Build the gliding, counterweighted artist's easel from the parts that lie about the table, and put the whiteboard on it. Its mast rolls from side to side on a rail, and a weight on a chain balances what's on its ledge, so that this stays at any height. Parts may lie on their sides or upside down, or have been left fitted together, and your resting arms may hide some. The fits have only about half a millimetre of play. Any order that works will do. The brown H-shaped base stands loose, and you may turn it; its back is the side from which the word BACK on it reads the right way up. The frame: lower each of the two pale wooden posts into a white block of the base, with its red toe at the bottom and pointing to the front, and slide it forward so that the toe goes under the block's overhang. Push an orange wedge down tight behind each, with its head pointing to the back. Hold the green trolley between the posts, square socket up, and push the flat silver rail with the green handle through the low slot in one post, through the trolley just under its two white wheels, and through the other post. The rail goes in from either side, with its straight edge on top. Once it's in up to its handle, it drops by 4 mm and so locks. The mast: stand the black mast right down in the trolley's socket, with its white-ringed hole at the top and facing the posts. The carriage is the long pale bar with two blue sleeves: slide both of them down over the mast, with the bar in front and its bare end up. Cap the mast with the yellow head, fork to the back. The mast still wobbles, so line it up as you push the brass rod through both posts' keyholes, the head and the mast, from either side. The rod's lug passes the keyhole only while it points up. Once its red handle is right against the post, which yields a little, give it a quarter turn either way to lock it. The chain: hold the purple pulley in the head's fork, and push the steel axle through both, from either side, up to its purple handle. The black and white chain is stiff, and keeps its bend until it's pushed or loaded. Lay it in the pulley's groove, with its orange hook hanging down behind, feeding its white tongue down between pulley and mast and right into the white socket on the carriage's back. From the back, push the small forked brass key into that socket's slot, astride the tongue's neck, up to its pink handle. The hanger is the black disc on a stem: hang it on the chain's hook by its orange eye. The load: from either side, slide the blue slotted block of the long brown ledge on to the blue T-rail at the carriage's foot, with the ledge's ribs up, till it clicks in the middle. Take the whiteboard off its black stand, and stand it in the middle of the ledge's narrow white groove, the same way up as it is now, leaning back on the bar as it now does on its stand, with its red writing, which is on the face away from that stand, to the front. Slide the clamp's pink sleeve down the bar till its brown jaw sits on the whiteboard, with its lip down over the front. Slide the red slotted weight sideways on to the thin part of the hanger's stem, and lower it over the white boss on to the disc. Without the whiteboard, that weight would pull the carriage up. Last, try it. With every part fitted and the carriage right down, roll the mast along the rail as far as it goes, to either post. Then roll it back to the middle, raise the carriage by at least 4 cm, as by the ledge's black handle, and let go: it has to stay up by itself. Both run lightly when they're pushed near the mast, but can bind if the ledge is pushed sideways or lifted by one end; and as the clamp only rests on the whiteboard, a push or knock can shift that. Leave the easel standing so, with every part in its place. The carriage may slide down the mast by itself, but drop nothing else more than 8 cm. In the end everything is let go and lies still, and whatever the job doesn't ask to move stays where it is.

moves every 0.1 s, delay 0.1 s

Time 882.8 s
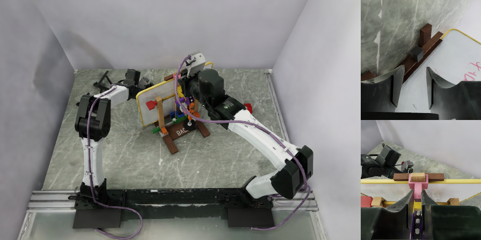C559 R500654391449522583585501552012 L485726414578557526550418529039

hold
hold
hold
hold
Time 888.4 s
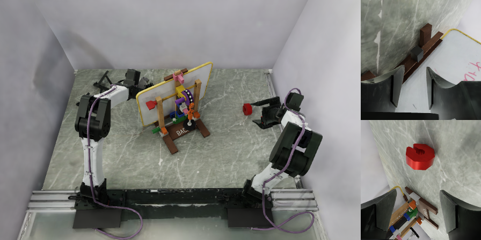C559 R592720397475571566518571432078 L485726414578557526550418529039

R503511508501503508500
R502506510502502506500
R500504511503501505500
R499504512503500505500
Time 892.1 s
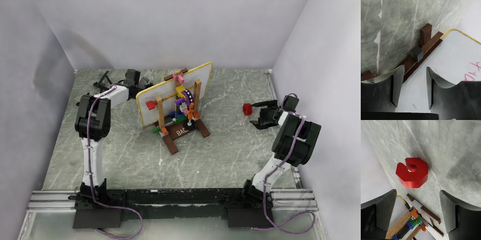C559 R593728401474570567511571430078 L485726414578557526550418529039

R496502518
R498502521503499501500
R500499522503500501500
R502498522503500500500
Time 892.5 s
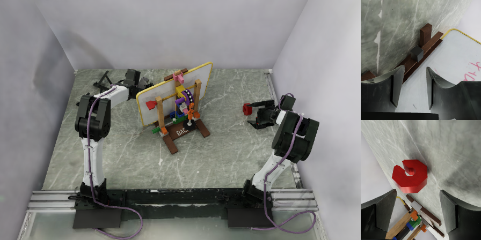C559 R591731404472570566511571430078 L485726414578557526550418529039

R502496518503500500500
R502497516503501500500
R502498515
R502498514
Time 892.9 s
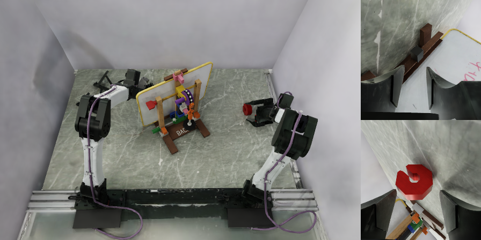C559 R591732407472569567511571431078 L485726414578557526550418529039

R503498514
R503498515
R504497515
R504498514
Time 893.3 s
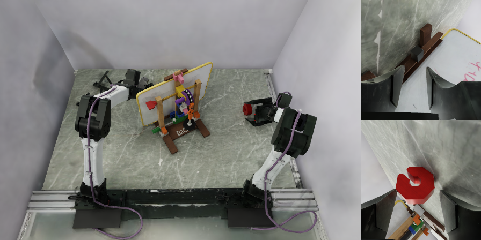C559 R590733409471569567510571431078 L485726414578557526550418529039

R504497512
R504496510
R504497509
R504497508
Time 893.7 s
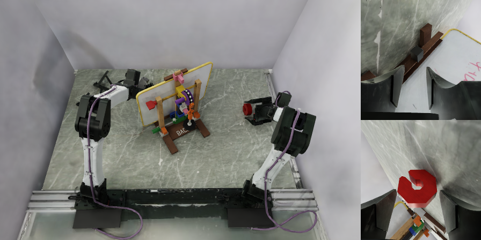C559 R590733410471568567510572431078 L485726414578557526550418529039

R504497508
R504497508
R504497508
R504497508
R504497508
R504497508
R503497507
R502497504
R501498502
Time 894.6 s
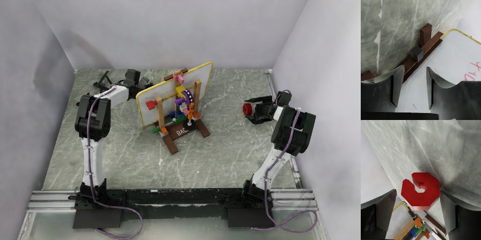C559 R591732412472568568510572432078 L485726414578557526550418529039

hold
hold
R501500499500500499495
R501501498500500499495
R501502498500500499492
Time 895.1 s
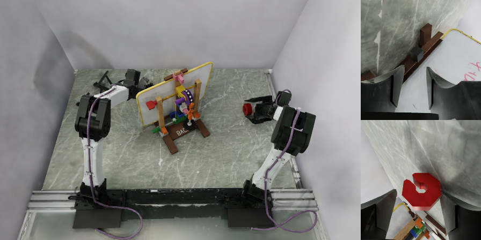C559 R591732412473568568510572432074 L485726414578557526550418529039

R501502497500500500495
R501503496500500500492
R500503496500499500494
R500502496500499500460
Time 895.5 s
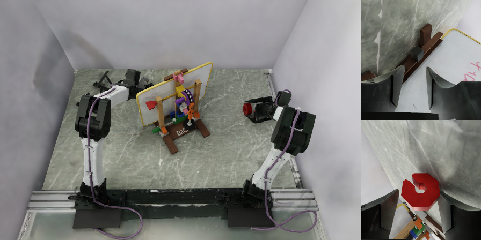C559 R591733412473568568510572431065 L485726414578557526550418529039

R500501496501499500460
R500500496501499500460
R500500496501499500460
R499500496501499500460
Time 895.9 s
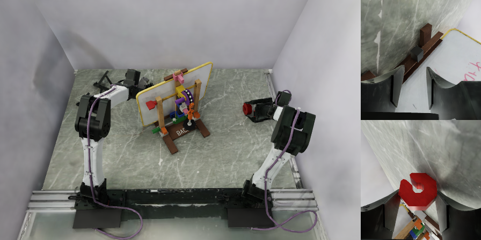C559 R591733412473569568510572431060 L485726414578557526550418529039

R499500496
R499500497
R499500496
R500500496
R500500496
R500500496
R499500496
R499500497
R499500497
R498500497
R498500496
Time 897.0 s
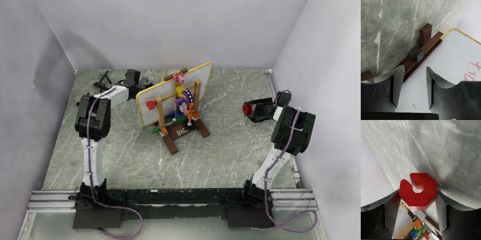C559 R591733412473568568510572432060 L485726414578557526550418529039

R498500496
R499500496
R498500496
R498500496
R498500496
R498500496
R498500496
R498500496
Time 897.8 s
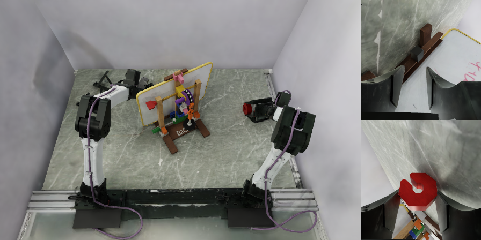C559 R591733412473568568510573432060 L485726414578557526550418529039

R498500496
R498500496
R498500496
R498500496
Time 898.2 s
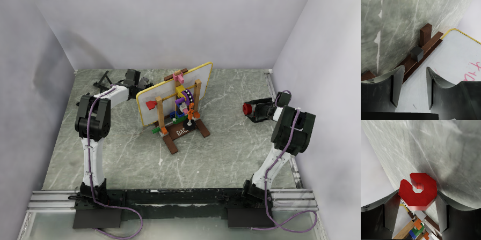C559 R591733412473567569511573433060 L485726414578557526550418529039

R498500496
R498500496
R498500497
R499500498
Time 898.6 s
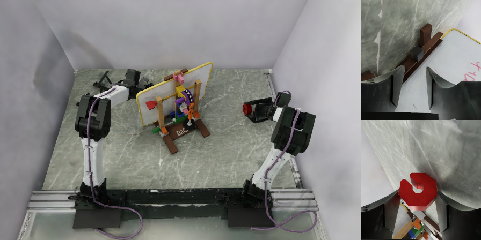C559 R591733411473567569511573433060 L485726414578557526550418529039

R499500498
R499500498
R499494502501499501490
R499487505504499501490
R499473507506499501490
R498458509508498501490
R495440509511497500490
R494421513516495498490
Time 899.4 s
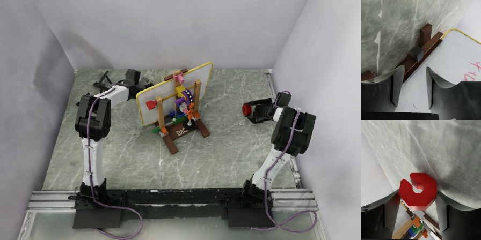C559 R590732409472569566511571430060 L485726414578557526550418529039

R497426518517495498490
R490435518520490494490
R483447517522486492490
R474455512523482489490
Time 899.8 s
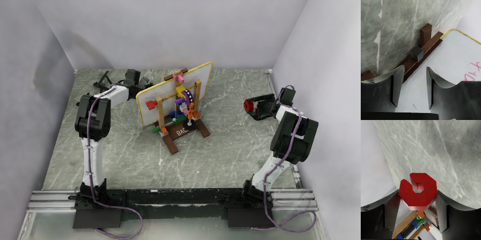C559 R589721409472566569518575436060 L485726414578557526550418529039

R467456509525479488490
R466455508528477487490
R469453510530477487490
R472452511531478486490
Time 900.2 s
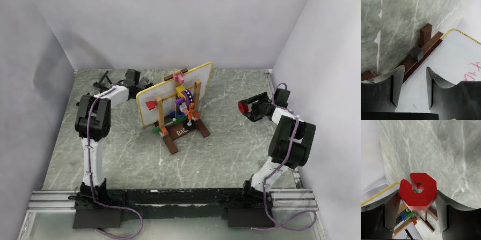C559 R578719404465563569536577448060 L485726414578557526550418529039

R472451511532478486490
R471452510533478485490
R471452509533478486490
R471453508533478486490
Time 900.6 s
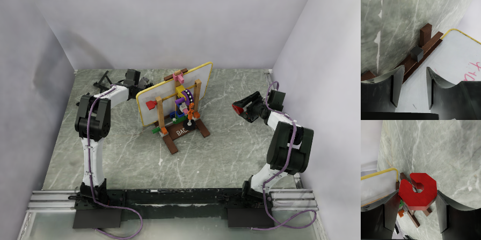C559 R570716401459557571553578468060 L485726414578557526550418529039

R472453507533478486490
R473453506534479486490
R472453505534479486490
R473454504535479487490
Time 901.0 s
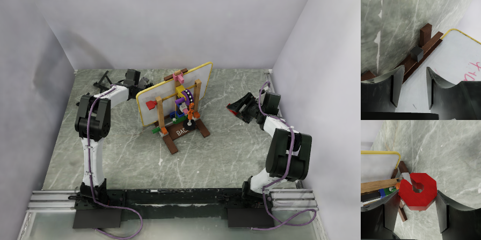C559 R562713396452551571566575491060 L485726414578557526550418529039

R472454504535479487490
R473454504536479487490
R473454503536480487490
R474453502536480487490
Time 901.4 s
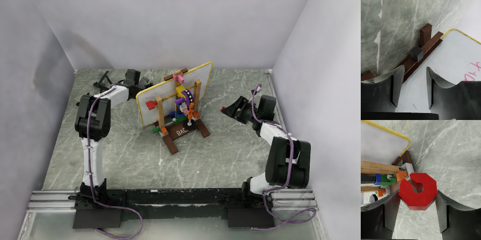C559 R555711391445545570573566516060 L485726414578557526550418529039

R474453501537480488490
R474453500537480488490
R474454499537481488490
R474455498537481488490
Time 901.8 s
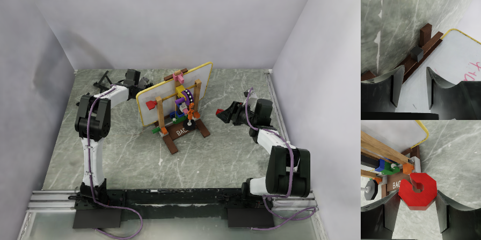C559 R548708386437538568575553540060 L485726414578557526550418529039

R475455497538481489490
R476455497539482489490
R477456496539482490490
R477457494538482490490
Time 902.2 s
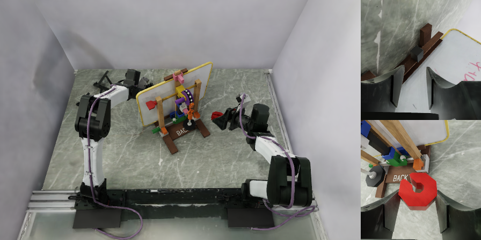C559 R542707379430532564572535560060 L485726414578557526550418529039

R477457493538483490490
R477459495535485492490
R478462497532487494490
R481464501528489496490
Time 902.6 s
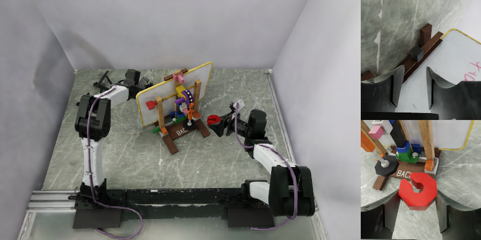C559 R536706373424526559564517575060 L485726414578557526550418529039

R483466505524493498490
R485466508520495499490
R486466510518497501490
R489466513517499501490
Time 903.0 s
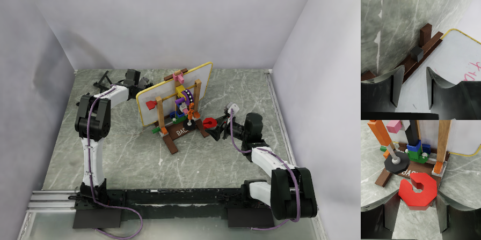C559 R531707370420526555559511580060 L485726414578557526550418529039

R491468514516501502490
R490469515515501502490
R493468515515501502490
R495467516515502503490
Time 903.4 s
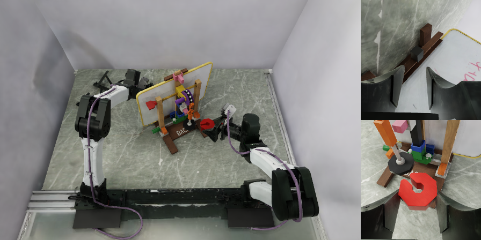C559 R529707369420526554558510581060 L485726414578557526550418529039

R497466517515502503490
R497466516515502503490
R497466516515501503490
R496466515515501504490
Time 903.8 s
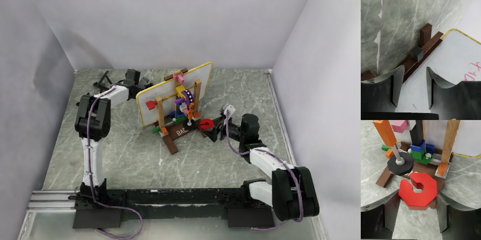C559 R529707369421527555559509580060 L485726414578557526550418529039

R497465515515500504490
R497465515515500504490
R496465515515500503490
R496465515515500503490
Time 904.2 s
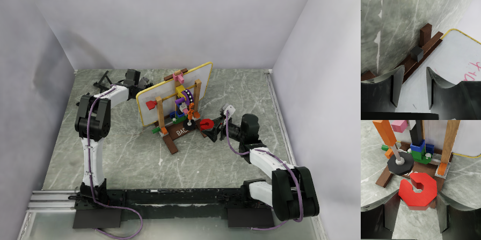C559 R529707369421526555559509580060 L485726414578557526550418529039

R496465515515500504490
R496465515515500504490
R496465515515500504490
R496465515515500504490
R496465515515500503490
R497467515514500503490
R497468514513500503490
R497468514513500503490
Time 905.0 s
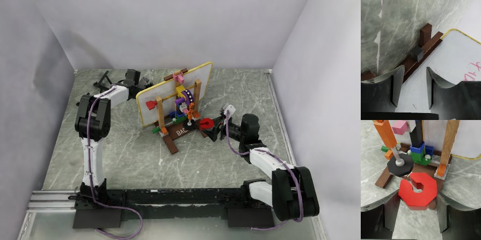C559 R529707370421525556559508580060 L485726414578557526550418529039

R497468514513500503490
R497468514513500503490
R496466519518500505490
R497465523522500506490
R494459522522500506490
R493455516520500505490
R490455510517500504490
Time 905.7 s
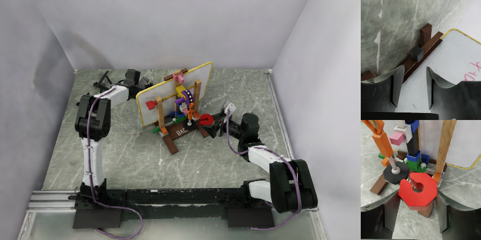C559 R528703374420517558559503581060 L485726414578557526550418529039

R487457508515500504490
R488462509513501503490
R490467510511502503490
R493471510510503503490
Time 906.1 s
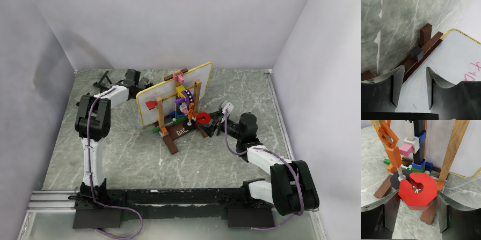C559 R524700372419515556557501582060 L485726414578557526550418529039

R495474510510503503490
R496475510509503503490
R498474510510503503490
R499474510510503503490
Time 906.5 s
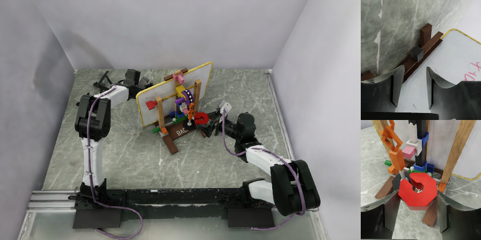C559 R523700372419515556557501582060 L485726414578557526550418529039

R500474510510503503490
R500474510510503503490
R499474510510502503490
R499474509510502503490
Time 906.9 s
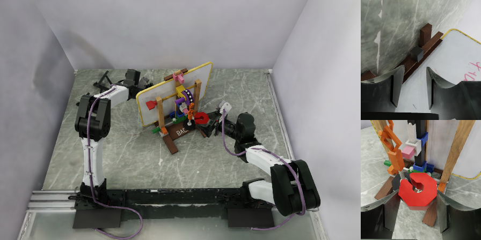C559 R523700373419515557558501582060 L485726414578557526550418529039

R499474509510502503490
R499474509510502503490
R496477509509503503490
R493479509508504502490
R490479508508504503490
R490479509508504503490
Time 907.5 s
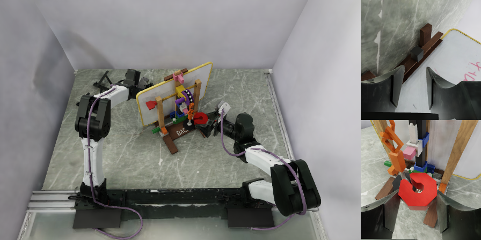C559 R521700372419516557558501582060 L485726414578557526550418529039

R494479510508504503490
R495479511508504503490
R494479510507504503490
R494479510507503503490
